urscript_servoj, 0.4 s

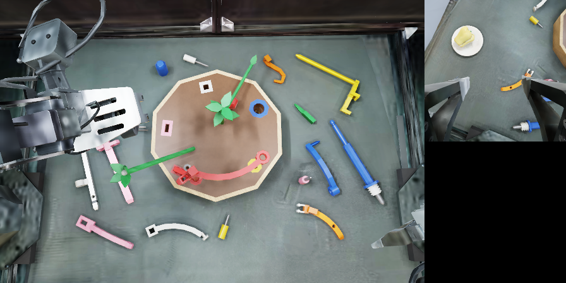R joints 15 -46 46 4 59 -8, -76 -245 217, -19 48 -86, 93 38 0, 62. L joints 13 -13 14 19 70 -93, 137 135 259, 36 -25 -90, -14 94 -32, 28. Camera 2 5 718, 22 1 -98, -1 -100 -1
servoj([0.2564, -0.8112, 0.8002, 0.0759, 1.0230, -0.1341]) # right
rq_move(4) # right
servoj([0.2214, -0.2288, 0.2447, 0.3331, 1.2274, -1.6282]) # left
rq_move(142) # left

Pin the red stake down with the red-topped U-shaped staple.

rq_move(0) # right
servoj([0.3725, -0.2486, 0.3771, 0.1698, 1.0917, -1.7621]) # left
rq_move(140) # left
